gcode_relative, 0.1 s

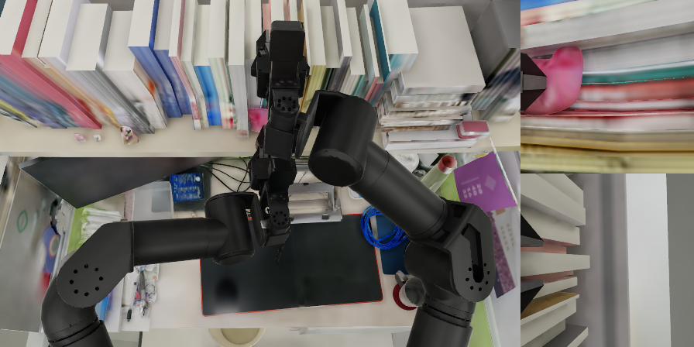R 652 -44 740, 98 -2 -21, -2 -100 -3, 32. L 575 -21 542, 100 5 -5, 4 -99 -14, 0. Camera 145 5 1295, 41 -1 -91, -3 -100 0

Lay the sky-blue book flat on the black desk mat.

T1 G91 G1 X-0.2 Y0.1 Z0.8 A0.0 B0.0 C0.0 S31.7
